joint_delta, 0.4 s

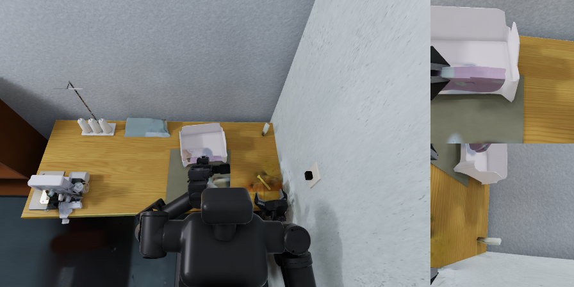R joints 68 -9 -5 -150 -9 1 3, 257 -220 177, 96 15 -24, 15 -99 -1, 107. L joints -17 22 -54 -127 -97 61 -89, 410 73 154, 65 -9 -76, -76 -10 -64, 7. Camera -131 35 1338, 48 0 -88, 1 -100 1

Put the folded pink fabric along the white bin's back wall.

L475499518539572484562496
